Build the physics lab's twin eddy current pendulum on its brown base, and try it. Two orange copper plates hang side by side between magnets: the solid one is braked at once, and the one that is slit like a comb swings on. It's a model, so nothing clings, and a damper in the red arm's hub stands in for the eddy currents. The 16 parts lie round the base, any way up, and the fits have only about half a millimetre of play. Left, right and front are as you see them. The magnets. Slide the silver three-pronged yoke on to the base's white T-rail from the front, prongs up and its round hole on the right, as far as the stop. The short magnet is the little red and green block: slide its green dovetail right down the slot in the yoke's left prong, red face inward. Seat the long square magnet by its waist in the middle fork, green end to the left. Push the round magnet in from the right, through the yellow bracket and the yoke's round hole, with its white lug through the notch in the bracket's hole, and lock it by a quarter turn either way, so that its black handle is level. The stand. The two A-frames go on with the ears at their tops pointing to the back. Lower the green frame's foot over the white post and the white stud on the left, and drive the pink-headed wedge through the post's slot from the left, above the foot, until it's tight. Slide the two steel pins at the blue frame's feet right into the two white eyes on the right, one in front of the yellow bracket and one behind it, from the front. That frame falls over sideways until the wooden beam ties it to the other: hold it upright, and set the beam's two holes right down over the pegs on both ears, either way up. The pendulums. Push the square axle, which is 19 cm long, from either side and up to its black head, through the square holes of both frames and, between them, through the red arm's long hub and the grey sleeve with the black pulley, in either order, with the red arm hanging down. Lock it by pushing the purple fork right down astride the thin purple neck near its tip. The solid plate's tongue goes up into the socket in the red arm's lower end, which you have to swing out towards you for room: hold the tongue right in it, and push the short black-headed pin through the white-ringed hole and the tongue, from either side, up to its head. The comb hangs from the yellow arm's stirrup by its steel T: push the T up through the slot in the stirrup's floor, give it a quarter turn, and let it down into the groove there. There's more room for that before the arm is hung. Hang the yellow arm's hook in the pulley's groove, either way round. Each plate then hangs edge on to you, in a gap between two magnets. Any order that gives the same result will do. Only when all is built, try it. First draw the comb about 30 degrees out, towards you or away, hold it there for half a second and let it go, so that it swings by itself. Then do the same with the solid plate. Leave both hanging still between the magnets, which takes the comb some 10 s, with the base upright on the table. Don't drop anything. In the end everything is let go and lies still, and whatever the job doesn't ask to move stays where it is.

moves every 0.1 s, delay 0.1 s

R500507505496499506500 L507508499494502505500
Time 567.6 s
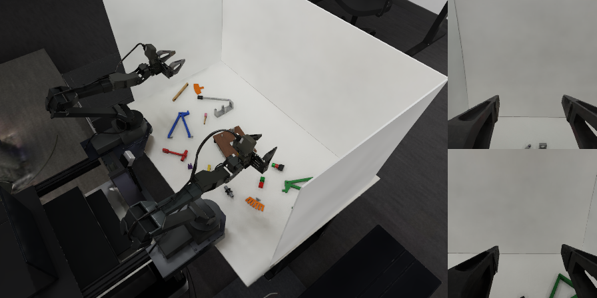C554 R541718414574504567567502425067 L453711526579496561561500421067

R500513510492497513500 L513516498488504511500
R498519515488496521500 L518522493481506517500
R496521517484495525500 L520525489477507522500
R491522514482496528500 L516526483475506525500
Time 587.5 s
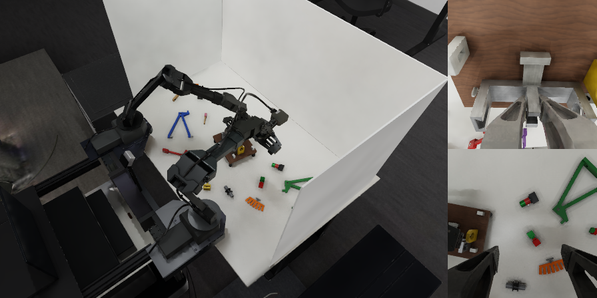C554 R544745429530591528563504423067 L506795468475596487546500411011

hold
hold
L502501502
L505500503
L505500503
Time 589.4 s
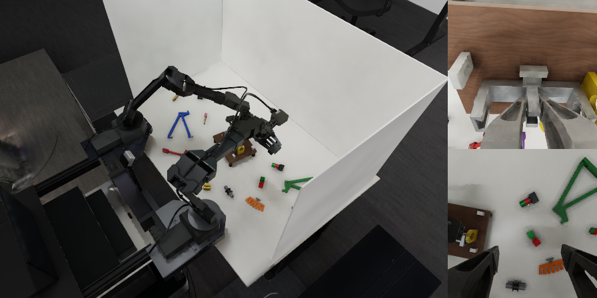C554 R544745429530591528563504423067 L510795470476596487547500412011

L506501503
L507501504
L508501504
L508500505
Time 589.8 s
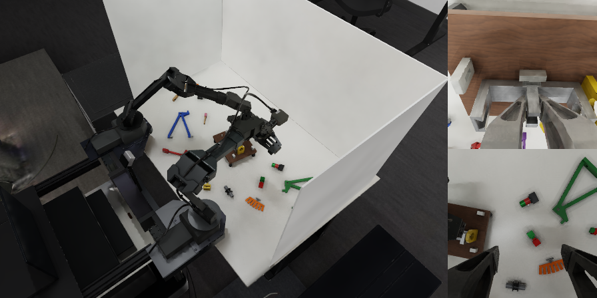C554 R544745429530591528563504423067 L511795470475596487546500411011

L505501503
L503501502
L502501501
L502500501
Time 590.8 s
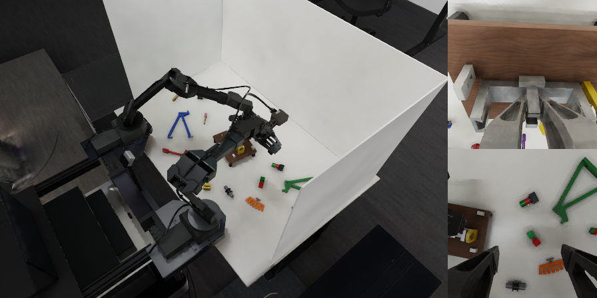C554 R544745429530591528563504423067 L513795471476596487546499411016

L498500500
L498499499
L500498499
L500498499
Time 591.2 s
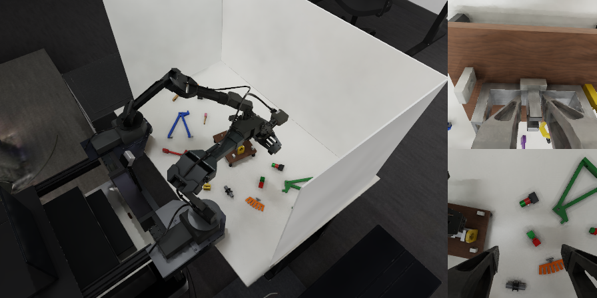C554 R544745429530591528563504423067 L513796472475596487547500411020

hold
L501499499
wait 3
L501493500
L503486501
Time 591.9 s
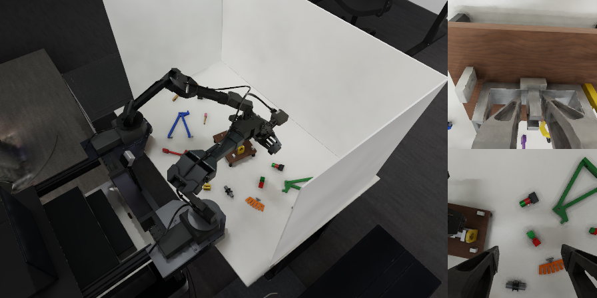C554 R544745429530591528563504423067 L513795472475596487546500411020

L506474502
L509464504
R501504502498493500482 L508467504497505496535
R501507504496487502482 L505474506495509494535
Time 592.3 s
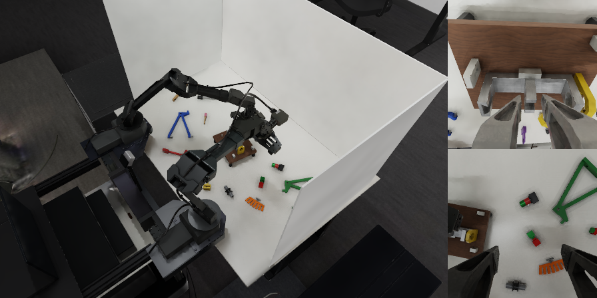C554 R544745429529591529564503423064 L515789472474596487545500410026

R503512508493478504489 L504475508490516490522
R505514511492472505500 L504474509487521488505
R508517514493467506500 L502475510486524487500
R510518516495465507500 L501477509485525486500
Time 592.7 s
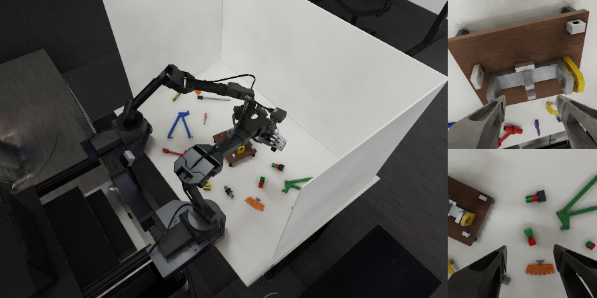C554 R545749431517595527584500446050 L516782474480596480522485404054

R515520517498465508500 L500479508484526486500
R517523517499465508500 L500481506483526485500
R522526517502465508500 L499483505483526484500
R524529516504464508500 L499483503484525483500
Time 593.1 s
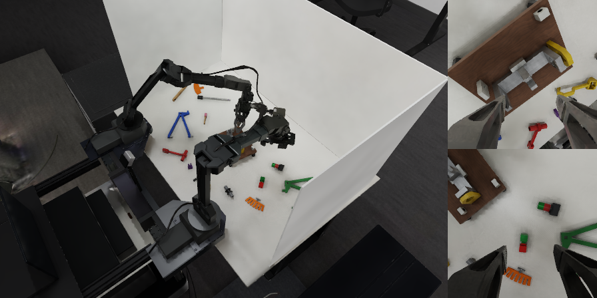C554 R551758437497596527599506490050 L517777476486594467484465408054

R528533514507465508500 L500485502484524482500
R529536512510465508500 L500486501485524481500
R530539509513466507500 L499488501486524479500
R530540506515467507500 L499489501486524478500
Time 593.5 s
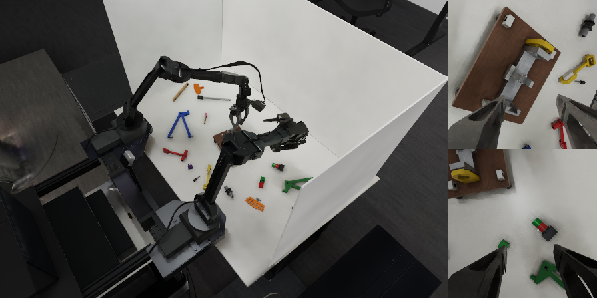C554 R561771441475593528592513537050 L517774476492588454447457427054

R528541503517468506500 L499490501486522479500
R526542500518468505500 L498490501487520480500
R523539497519469504500 L498489501489515483500
R519537494519470504500 L498489500490512486500
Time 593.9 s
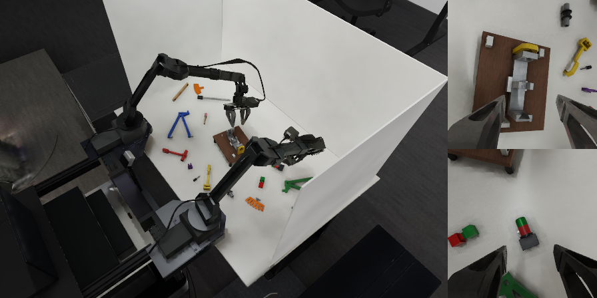C554 R571788441457585531568507573050 L517773476498582442419465453054

R513528494516476504500 L499491500494506492500
R509520494513481504500 L499493500496501497500
R504507498508489502500 L498495500
R501499501504495501500 L498495500
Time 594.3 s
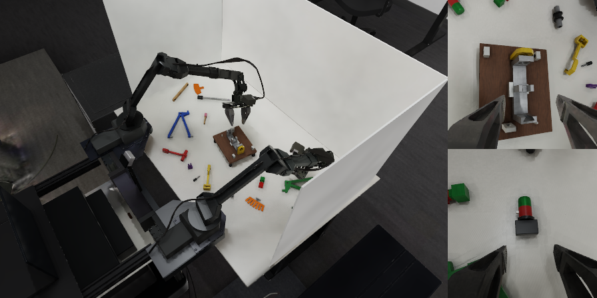C554 R576800438444577531544495590050 L517772477500578438413469462054

R500493502 L498495500
R499492503 L499495500
R498492503 L499495500
R498492503 L500496500
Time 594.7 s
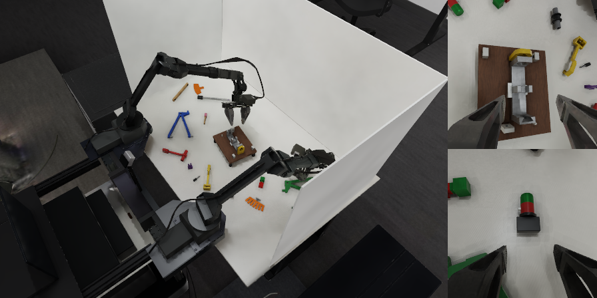C554 R577801438443576531542494590050 L516771476500577437413469462054

R499493502
R499494502
R500495501
R500495501
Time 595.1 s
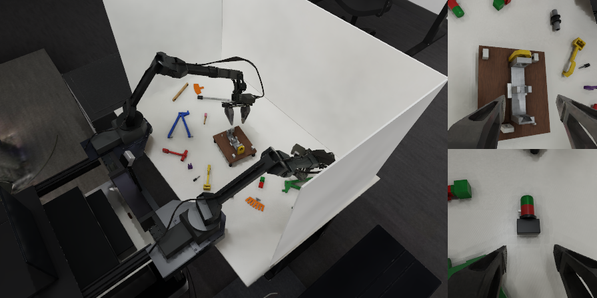C554 R577800438443576532542494591050 L516770476501577436413469461054

R501496501
R500498501
hold
hold
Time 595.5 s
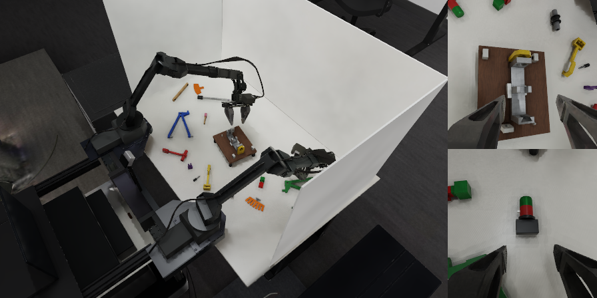C554 R577799438443576532542493591050 L516770476501577436413469462054

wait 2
R493506503
R488510506500499501500
R486513508
R487511508
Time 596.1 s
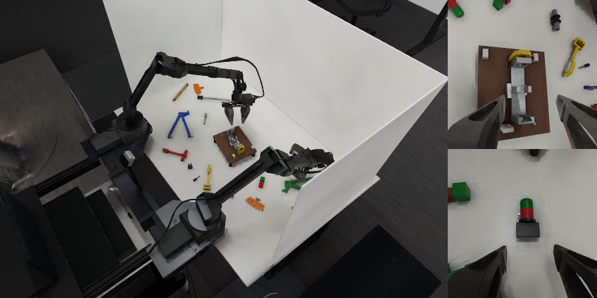C554 R575801439443576532542493591050 L516770476501577436413469462054

R490510505
R493509503500500501500
R494508503
R493509503
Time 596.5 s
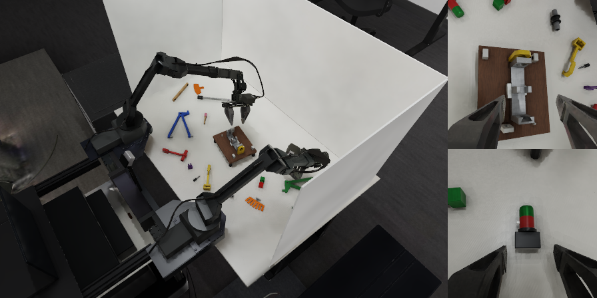C554 R572803441443575532541493591050 L516770476501577436413469462054

R492510503
R492511503
R493509502
R495507501
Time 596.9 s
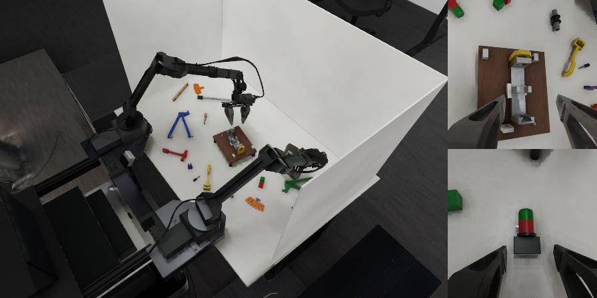C554 R570805442443575532541493591050 L516770476501577436413469462054

R496506500
R497505500
R497505499
R497505499
R498505500
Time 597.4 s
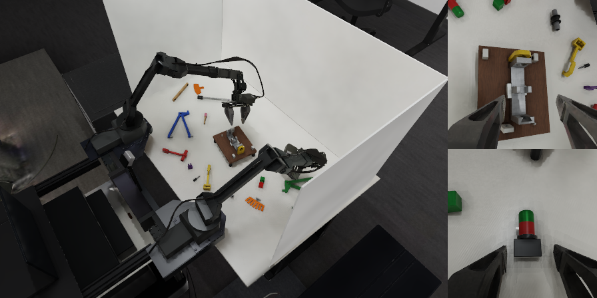C554 R570805442442575532541493591050 L516770476501577436413469462054

R498504500
R498504500
R498504499
R499503499
hold
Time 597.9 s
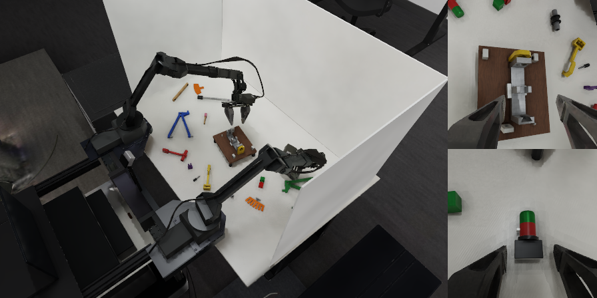C554 R569806442442575531541494591050 L516770476501577436413469462054

hold
hold
hold
hold
R500499500500500500460
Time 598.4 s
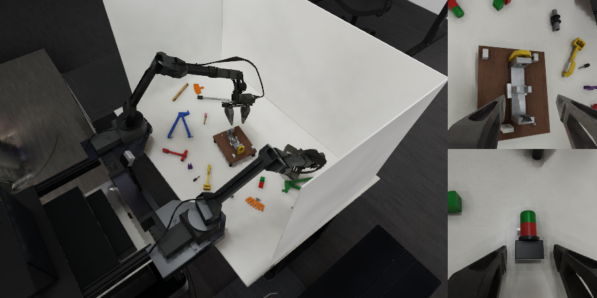C554 R569806442442575531541494591050 L516770476501577436413469462054

R500499500500500500460
R500499500500500500463
R500499500500500500469
R500500500500500501469
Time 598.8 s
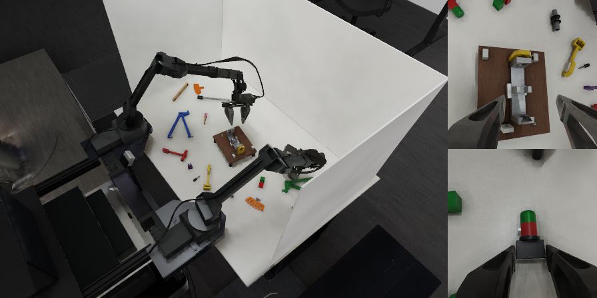C554 R569806442442575531541494591032 L516770476501577436413469462054

R500500500500500500469
R501493500
R502487501
R501475501
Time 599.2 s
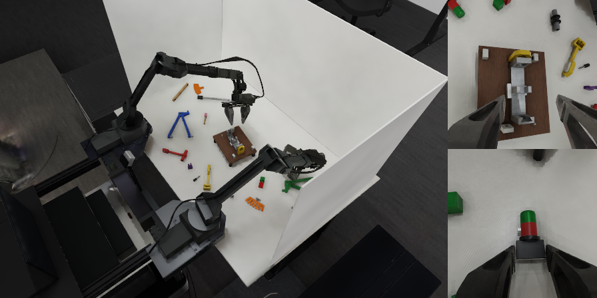C554 R569806442441575531541494591032 L516770476501577436413469462054

R502463501
R502468501
R502481501
R501491501
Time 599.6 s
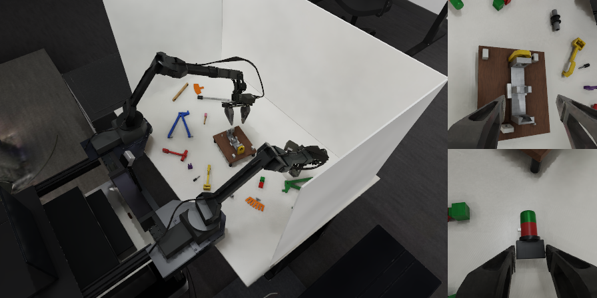C554 R569799442441574531541494591032 L516770476501577436413469462054

R501492501
R501492501
R501492501
R501494500
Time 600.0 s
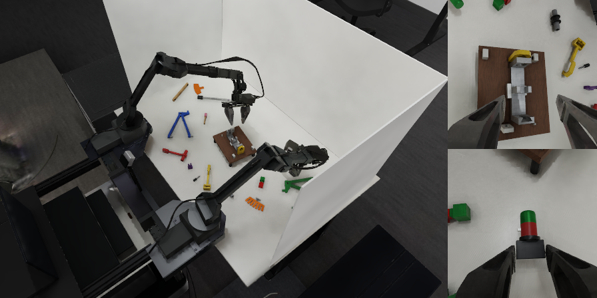C554 R569798442441575531541494591032 L516770476501577436413469462054

R501497500
hold
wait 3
R492498500496502505490
R484498500492504509490
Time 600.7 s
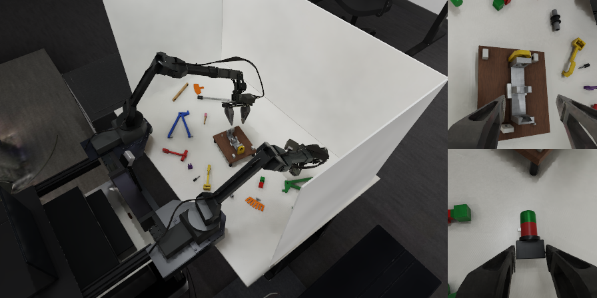C554 R569797442441575531542495591032 L516770476501577436413469462054

R471498500486507516490
R462499500482510521490
R457497501479512525490
R456497501478512527490
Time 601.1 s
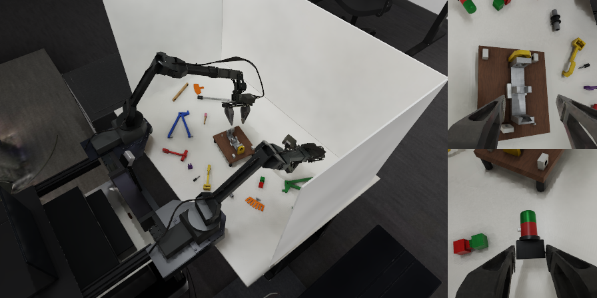C554 R560795442431568525550520584032 L516770476501577436413469462054

R458498500477512528490
R460501499476512528490
R463504499475512528490
R466503499475512528490
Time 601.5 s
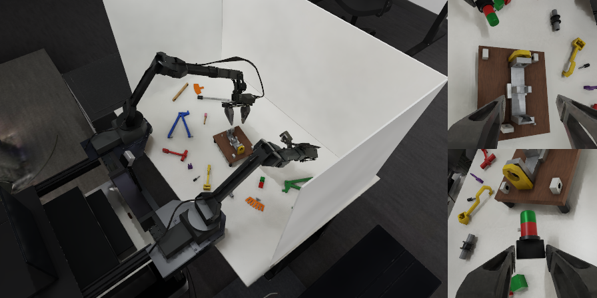C554 R546792442416551520551558563032 L516770476501577436413469462054

R469503499475512528490
R471503499475512528490
R474504499476513528490
R476504499476513528490
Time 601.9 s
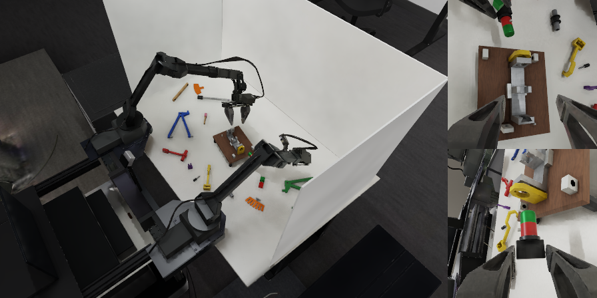C554 R537791442407530521536588531032 L516770476501577436413469462054

R480505499479511525490
R484505498482510523490
R488506502489507516490
R490506506494505510490
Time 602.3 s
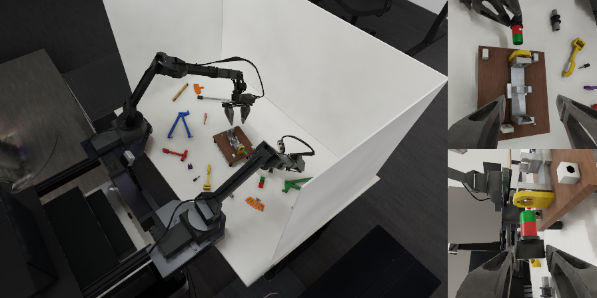C554 R531790443405512528513599504032 L516770476501577436413469462054

R493507504498503506490
R494507501499501504490
R495508500
R496507499
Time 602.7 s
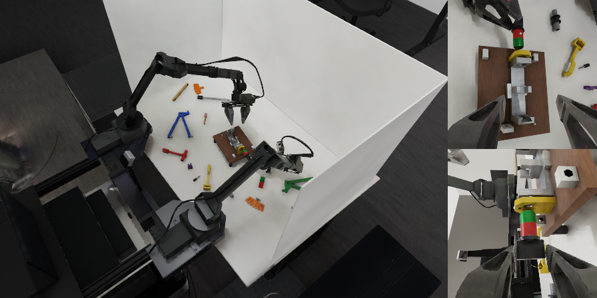C554 R530790444405508530509600500032 L516770476501577436413469462054

R496507498
R496507498
R497506499
R498504499
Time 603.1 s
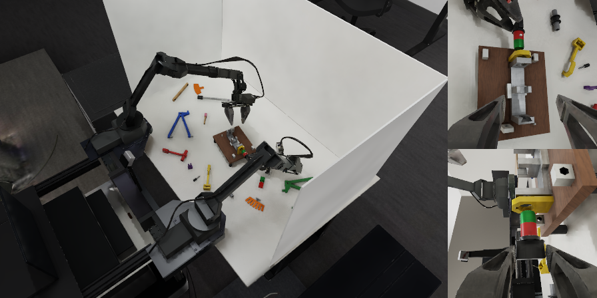C554 R529791444405507530507600499032 L516770476501577436413469462054

R499502500
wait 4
R499499502
R497497503
R497496504499500501490
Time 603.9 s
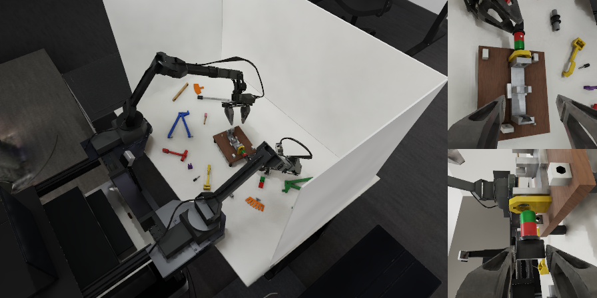C554 R528791444405506530506600500032 L516770476501577436413469462054

R497495505
R498496504
R500496502
R501497501
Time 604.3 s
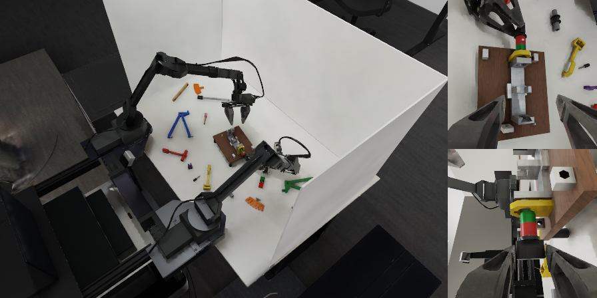C554 R527791446405505530505600499032 L516770476501577436413469462054

R501497500
R501497500
R501497500
R501497500
R501497500
R502496501
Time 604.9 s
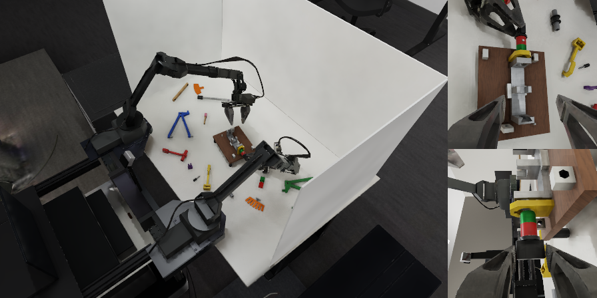C554 R527791446405505530505600499032 L516770476501577436413469462054

R501497501
R501499500
hold
hold
